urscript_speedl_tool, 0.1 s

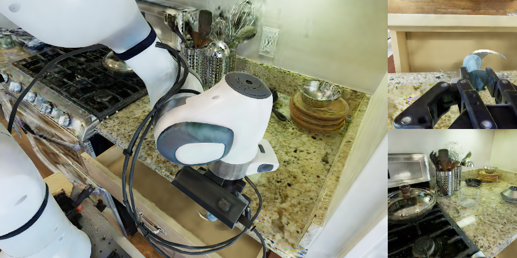R 53 509 309, -7 100 4, -79 -8 61, 28. Camera 560, 0 65 76, 100 0 0

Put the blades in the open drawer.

speedl(in_tool([-0.007, -0.005, 0.171, 0.08, -0.06, 0.02]), a=5)
rq_move(255)
